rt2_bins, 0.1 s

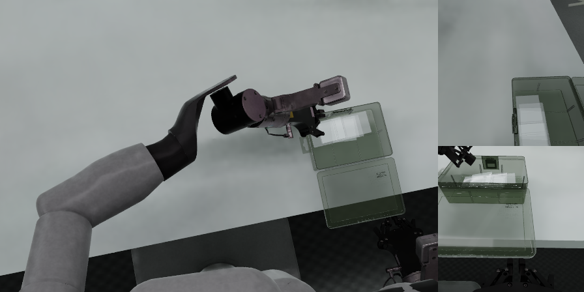R 113 -385 0, 89 -1 -45, -1 -100 0, 8. L 346 -283 43, -1 -71 -70, -100 1 0, 2. Camera 144 -29 1109, 17 -4 -99, -21 -98 0

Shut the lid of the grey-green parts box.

0 132 128 135 128 128 128 226 128 128 128 128 128 128 255
